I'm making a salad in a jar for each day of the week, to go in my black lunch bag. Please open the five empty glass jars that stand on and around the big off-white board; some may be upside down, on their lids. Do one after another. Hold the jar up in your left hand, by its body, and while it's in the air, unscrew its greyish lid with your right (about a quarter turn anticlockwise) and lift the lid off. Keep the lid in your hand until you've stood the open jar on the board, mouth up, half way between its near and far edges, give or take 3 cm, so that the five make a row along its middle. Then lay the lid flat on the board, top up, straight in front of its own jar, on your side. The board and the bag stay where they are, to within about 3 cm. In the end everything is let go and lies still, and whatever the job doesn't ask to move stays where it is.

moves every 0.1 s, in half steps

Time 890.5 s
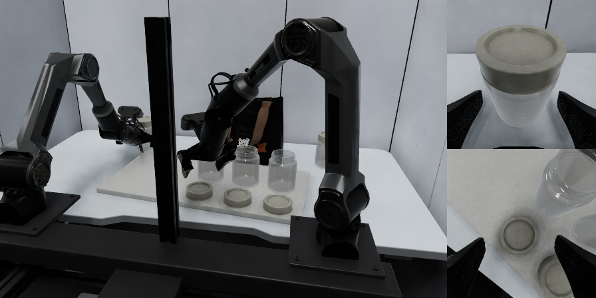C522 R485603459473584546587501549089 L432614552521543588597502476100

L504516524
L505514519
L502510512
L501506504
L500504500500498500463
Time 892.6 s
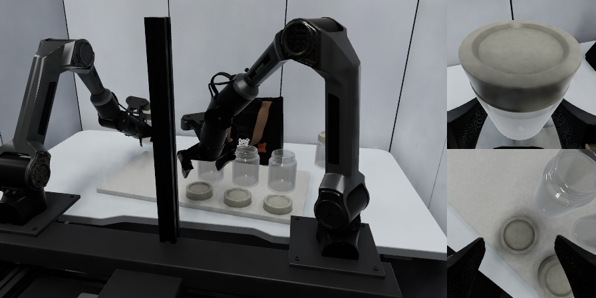C522 R485603459473584546587501549089 L441605541532546583590511459075

L556422447523532506490
L557424445523532504490
L557424445523532504490
L557424445523532504490
L557424443523532504490
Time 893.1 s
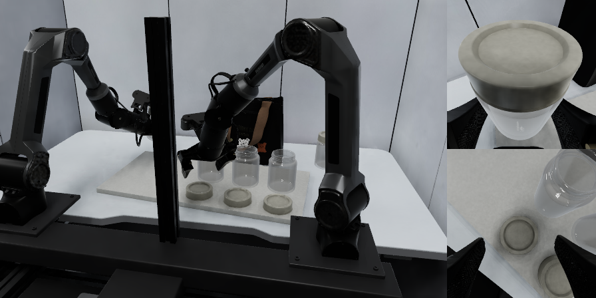C522 R485603459473584546587501549089 L450597530546542578580519443075

L555426442523534504490
L555428442523534504490
L556430439523534502490
L556430437523534502490
L556430437522534500490
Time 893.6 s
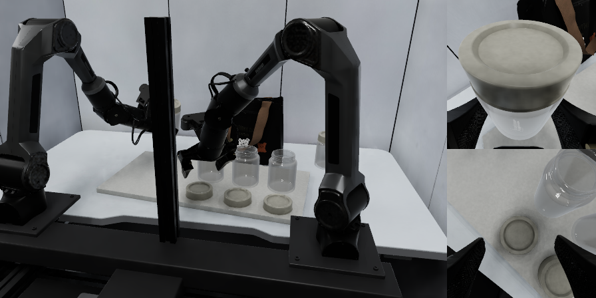C522 R485603459473584546587501549089 L459589518560539570564529429075

L556432435522532500490
L556434435522532500490
L555436433520532500490
L553436432521534502490
R504488497504500497507 L553440430521534502490
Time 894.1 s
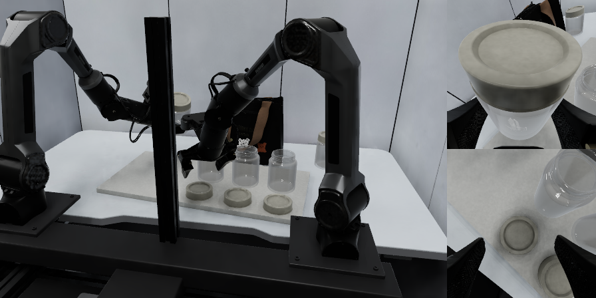C522 R485602459473584546587501549090 L469582506572536560546539420075

R507474495508498497507 L552444428518532501490
R514450487515496495500 L549452432516530501490
R521434482521496494500 L544456437516528501490
R525438479521496494500 L535460447514524500490
R529438479523496494500 L532464450512522500490
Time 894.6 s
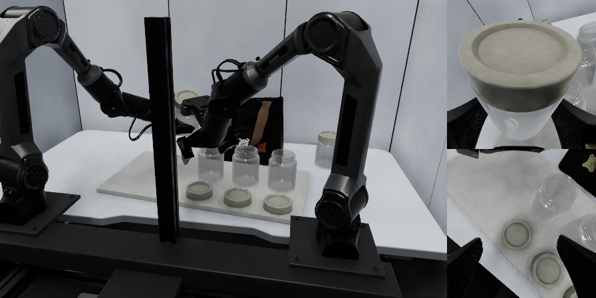C522 R487590456472578556585494552095 L477577494580535548530547417075

R530436476525496492500 L534466449512522500490
R530432476527496491500 L533466447512522500490
R532430476529496493500 L535468445512522500490
R534428476529498493500 L535468445512524500490
R533434478529498493500 L533470447512522500490
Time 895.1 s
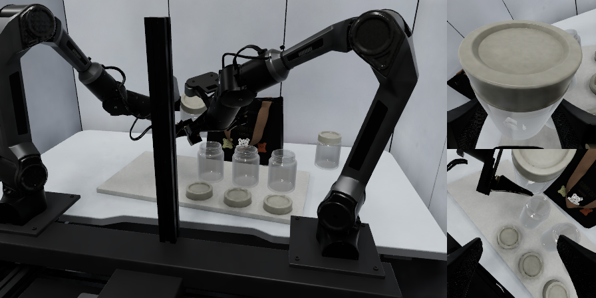C522 R491574451470566569582481554095 L483575485585535538516553416075

R531432478529498493500 L535472445513524502490
R529436481530498495500 L533472445512524500490
R525442483528498495500 L530472450512522500490
R521464490519500495500 L522470464509516496490
R515470493517498495500 L521470468509514496490
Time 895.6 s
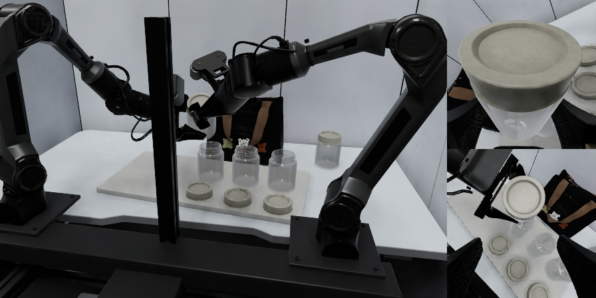C522 R494561448469553579580471552095 L488575477588537529503557418075

R511474494517498495500 L521470468509514496490
R507476495518498497500 L523470468509514496490
R508478497516498497500 L521470472509512496490
R508484497514498498500 L518470476509510496490
R508486499511500496500 L515468481509508494490
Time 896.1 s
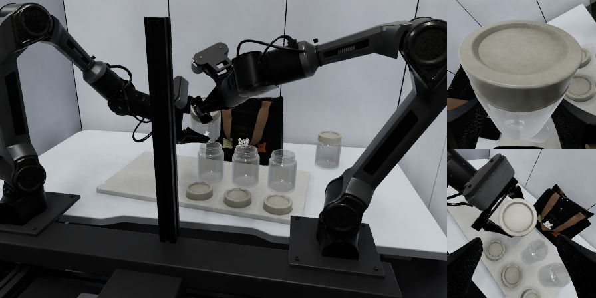C522 R495555446467545583579465551095 L491575472589539523496559419075

R504490499509500496500 L515466483509510494490
R500492502509500496500 L515466481507510495490
R496492503510498498500 L517466481507510495490
R498494502508498499500 L513468483505506493490
L510468490505504493490
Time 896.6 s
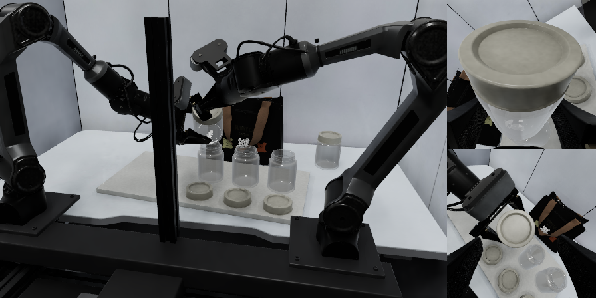C522 R494552446466541584578462550095 L493575469590539520491561421075

R502504502 L507468495505502493490
R502506502 L506470497505502493490
R502506502 L505468495505502491490
R502504500 L507468495505502491490
L507472495503502493490
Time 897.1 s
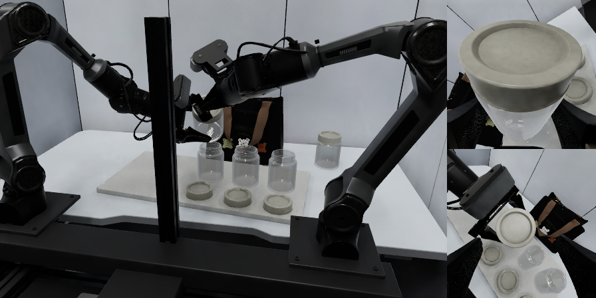C522 R494553447466541585578461550095 L493573469590538520491562422075

L506482497501502494490
L504488499
L502496500
hold
hold
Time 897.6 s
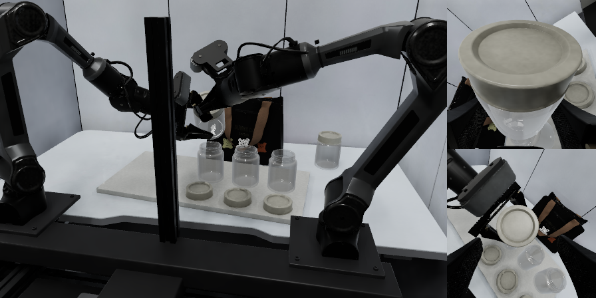C522 R495553447466541585578461550095 L494571468591536520492563423075

hold
R497504507
R494508511
R484514525
R476524537
R472526539
R472522539
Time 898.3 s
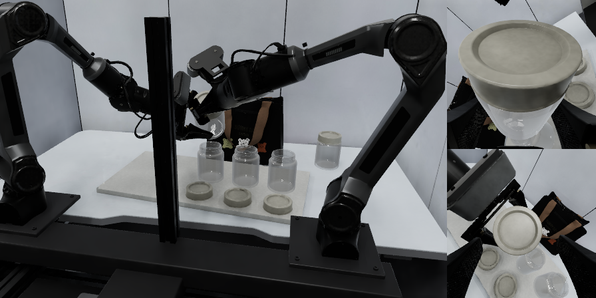C522 R493556452467541585577460549095 L494571469591536520492563422075

R476516535
R479510532
R480506526
R482504524
R486502515
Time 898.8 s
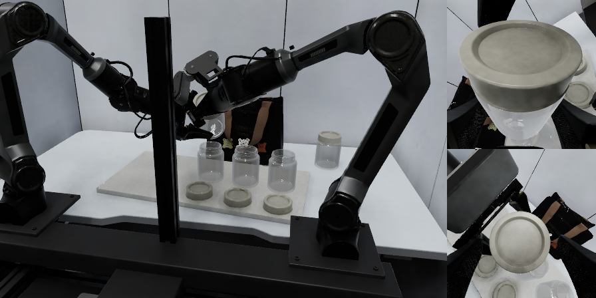C522 R491559457467541585577460549095 L494571469591536520492563422075

R490500510
R491498506498498502464
R491498504498500502464
R491498504498500502478
R492498503498500502488
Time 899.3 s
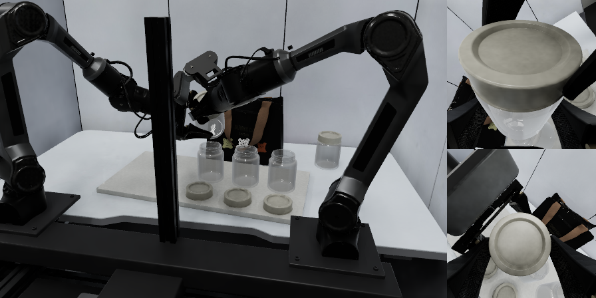C522 R490559458467541585577460549072 L494571469591536520493563422075

R492498503498500502488
R494498501498498502488
R494498501500494498490 L501500496
R496498499499492496490 L501500496
R498498498500482486490 L501500496
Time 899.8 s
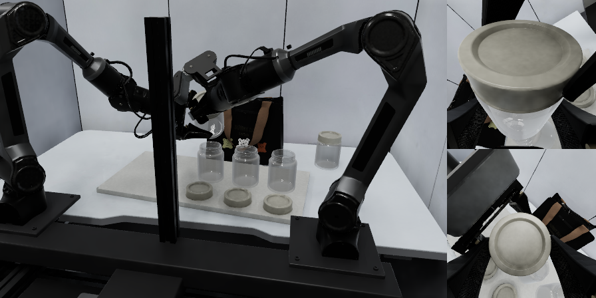C522 R490559458466542584576460550072 L493571470591536521494562422075

R498498498500472478490 L503500493
R497498494501462469490 L503500493
R497500492502456465490 L503500493
R497500492504456465490 L503500491504504501490
R494502491505458469490 L503500493504504501490
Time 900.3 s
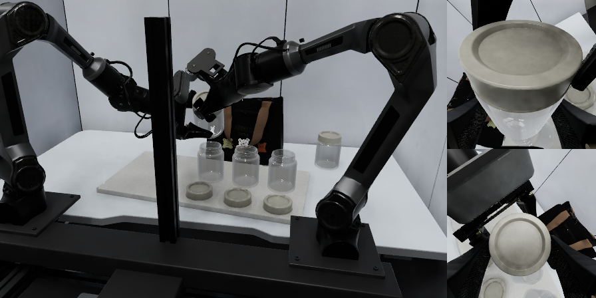C522 R490559459457550575558451566072 L493571470591536521495561421075

R494502491505464471490 L503500493504504501490
R495502493504468475490 L501500494
R495500493502472479490 L501500496
R497500492501474484490 L501500496
R497500494501474484490 L501498496
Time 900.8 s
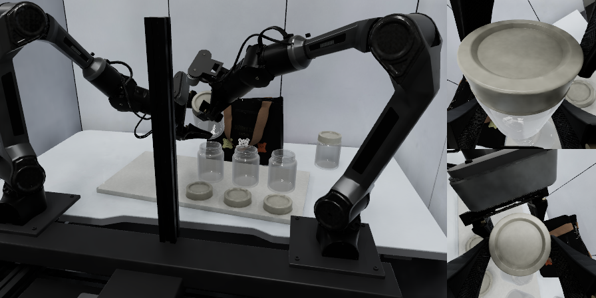C522 R490560458452557566535443574072 L493571469591536521493563422075

R497498494502476486490
R497498494501476484490
R497500494501474484490
R497500494501472482490
R495500497500470480490
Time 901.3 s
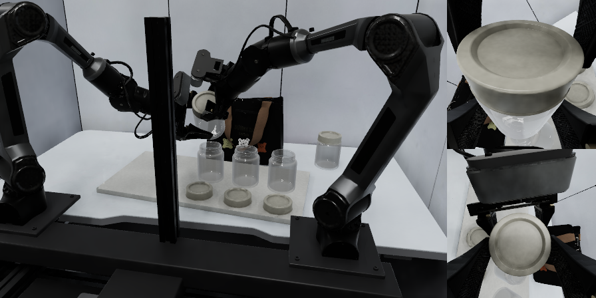C522 R491559458448563558515441579072 L494571469591536520493562422075

R495502497500466476490
R495502497499462474490
R495502495501460471490
R495502495501460471490
R495504495501460471490
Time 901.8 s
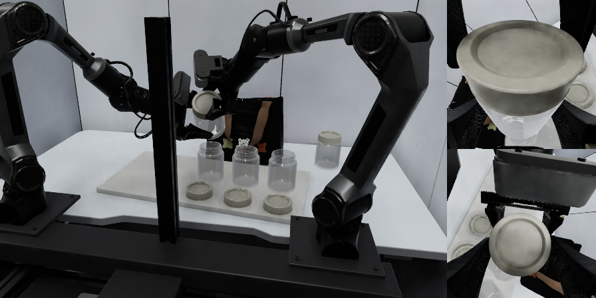C522 R491559458449574544484441579072 L494571469591536520493562422075

R497504494499458472490
R497504494499458472490
R497504494499458470490
R496500491499460470490
R498496486497460472490
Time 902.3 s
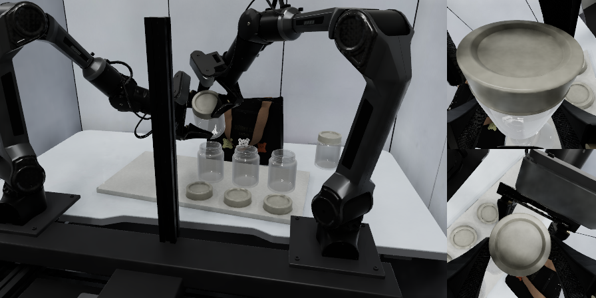C522 R492559458455584530452449571072 L494571469591535520493562422075

R504480475498470478490
R509466462500478486490 L498504502
R514470467501488492490 L499506504
R518478475501492496490 L497506507
R521486480 L495506507
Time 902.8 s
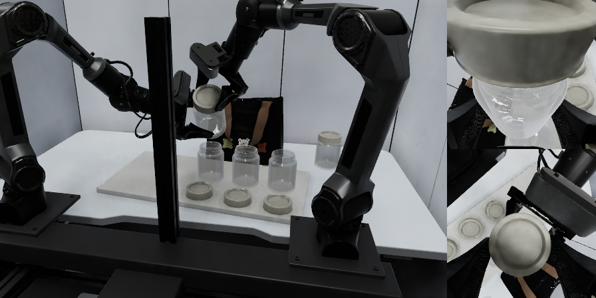C522 R493554454459588524441454566072 L494570468592535519492563422075

R516492485 L495506507
R510494488 L497504507
R508498490 L497506507
R508498490 L497504507
R506498491 L497504505
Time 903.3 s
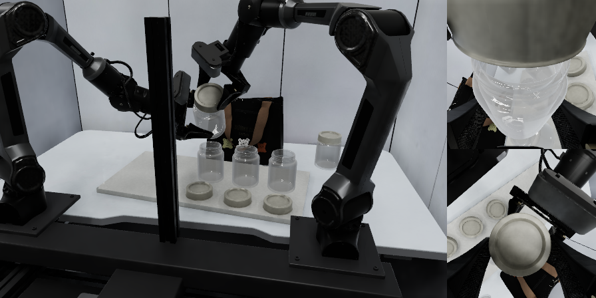C522 R494553454459588524440454565072 L494571468592535520492563422075

R506498489 L499502504
R506500491
R505502493
R501504496
R500504498
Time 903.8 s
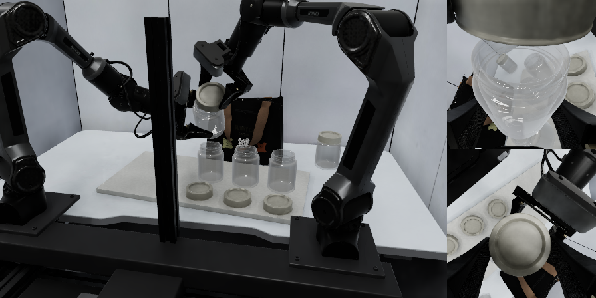C522 R494553453459588524439454564072 L494571469591535520493563422075

hold
hold
R498504498496506503490 L493504505498498500490
R493504497497512505490 L484508511496496499490
R489508496493526507490 L465512522489490496490
R486510498492538512490 L448518527484488493490
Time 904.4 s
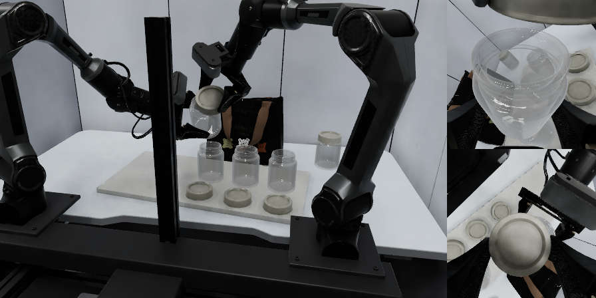C522 R494555451459588524446456571072 L490572472591535523497560420075

R482518503492544514490 L440518529482484489490
R483524505493546516490 L436516528482484489490
R481528507493546516490 L436516528479482487490
R481530509493546516490 L436514528477482484490
R482532513493548516490 L441520525473478484490
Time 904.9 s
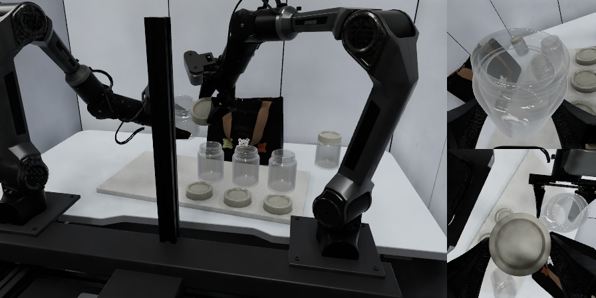C522 R491561450460587529475460588072 L476576480589533533514548413075

R482538515493548516490 L447528524469476483490
R481544518493546516490 L460546525465474486490
R479550518493546516490 L469554530465472486490
R479552518493546516490 L481562532466474490490
R479552518493546516490 L489566532466474492490
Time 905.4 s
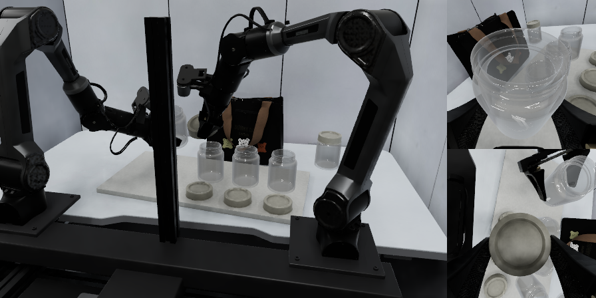C522 R489571451463586535509466594072 L468587486584536542535525409075

R479552520493544517490 L497568531468474491490
R479552518493544517490 L504564534470474491490
R479552518493544517490 L510562533474476490490
R478552516493544517490 L515562530476478492490
R478552516493542517490 L513558518484486493490
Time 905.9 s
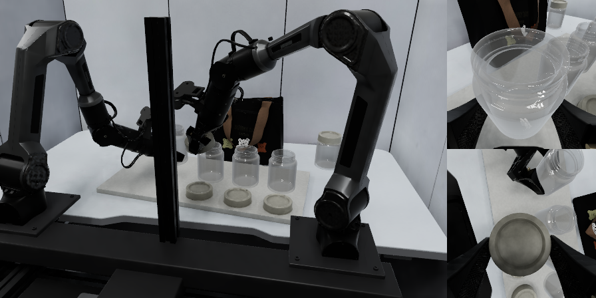C522 R486582453467585540543475587072 L467603493576544548552504415075

R478552516491542520490 L512552510493494493490
R478552514491542520490 L511538502
R478554514491542520490 L512528500506502497490
R480554512491540520490 L510516500508502497490
R480550512493536517490 L510510500506504497490
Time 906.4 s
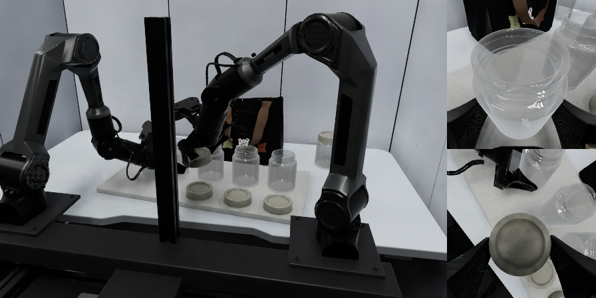C522 R483593455471585544571488570072 L467613494575545549555500416075

R481538507496526513490 L510502498506504497490
R483530505496520513490 L510500498506504497490
R485526505498516511490 L508500497
R485524505498514511490 L507500495
R487524504497512509490 L505500495
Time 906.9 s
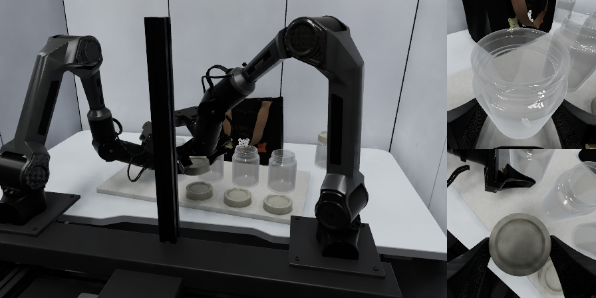C522 R482599456473585546582496557072 L468613494576543549555500416075

R486522502497510507490 L505500495
R486522502497510507490 L505500495500502500520
R486522502497510507490 L503500495500502500520
R484516503499506506490 L501500496500502500513
R486510500
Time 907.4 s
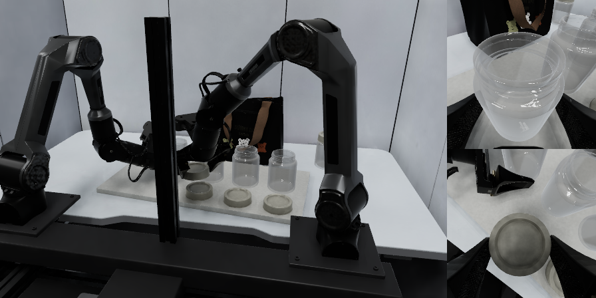C522 R482602457474585546587500549072 L469612494577541549554501416093

R486504500 L500504498
R488504500 L500504498
R488504500 L500504498
R488504500 L498504498
R490502500 L500504498
